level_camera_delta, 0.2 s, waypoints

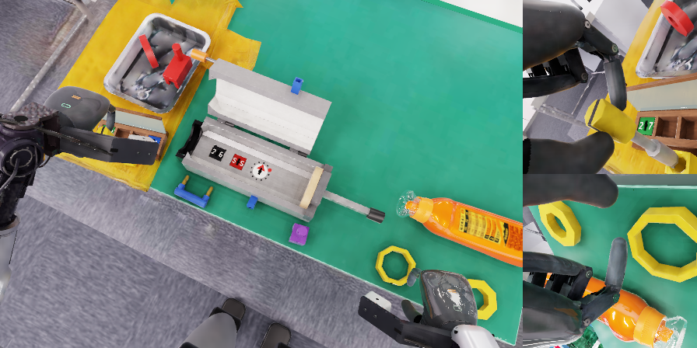R 298 708 -44, 0 100 0, 28 0 96, 28, tips 44 124 99, 50 125 146, 32 95 72, 10 104 72, -13 111 70. L -300 606 253, -16 99 -4, -16 -6 -99, 19, tips 39 -128 90, 44 -125 146, 18 -97 70, -3 -104 71, -18 -108 68. Camera 759, 0 96 28, 100 0 0

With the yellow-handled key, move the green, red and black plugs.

R500501500500500501498t500500500i500500500 L588492506502511498494t500500501i500500500
